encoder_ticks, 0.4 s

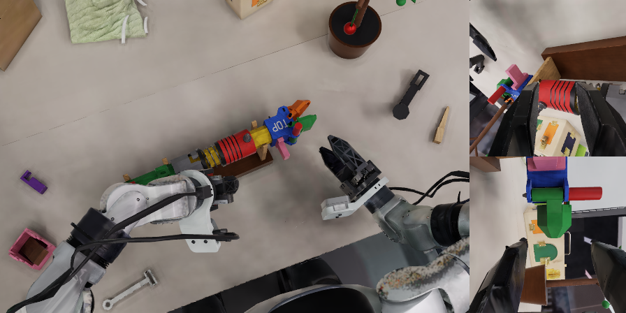R joints -33 -77 94 -20 -9 21 -63, 278 -181 91, 93 36 1, 1 -5 100, 50. L joints -80 60 -73 -8 26 -44 -39, 263 15 130, 18 -53 -83, 34 82 -45, 28. Camera 66 65 940, 28 -10 -96, -33 -94 0
1669,1173,3120,1824,1948,2286,1336,50,1136,2726,1220,1957,2349,1545,1605,28

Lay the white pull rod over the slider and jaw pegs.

1669,1173,3120,1824,1948,2286,1336,50,1233,2885,1208,1862,2229,1640,1610,28
